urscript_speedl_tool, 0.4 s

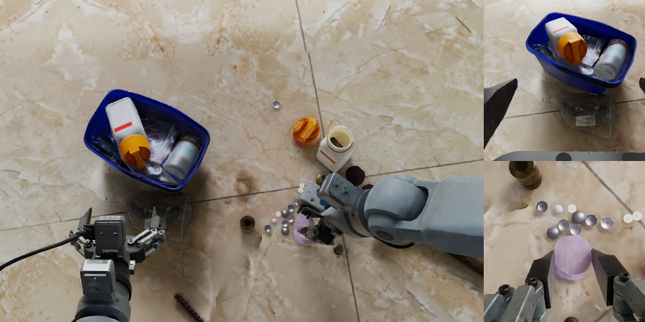R 118 1396 305, -38 92 12, 46 8 88, 34. L -193 1223 292, -1 59 81, 100 -1 1, 101. Camera 1436, 0 96 29, 100 0 0

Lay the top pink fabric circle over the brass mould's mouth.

speedl(in_tool([0.135, -0.081, 0.012, -0.07, 0.04, 0.57]), a=5) # right
rq_move(184) # right
speedl(in_tool([0.000, 0.000, 0.000, 0.00, 0.00, 0.00]), a=5) # left
rq_move(0) # left
